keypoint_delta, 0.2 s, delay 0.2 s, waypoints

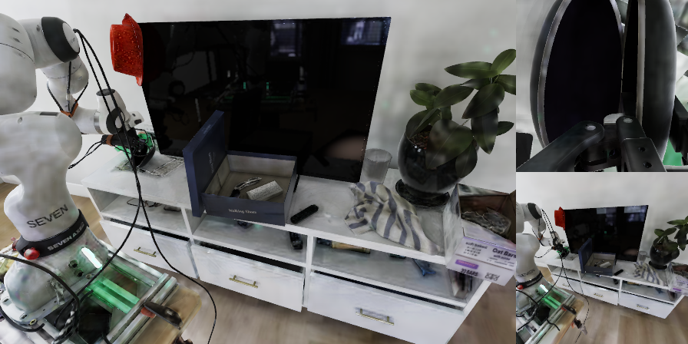R -624 633 1127, -7 96 28, -99 -10 11, 22. Camera 714, -4 57 82, 100 6 0

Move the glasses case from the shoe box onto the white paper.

R499508506520504494478499498
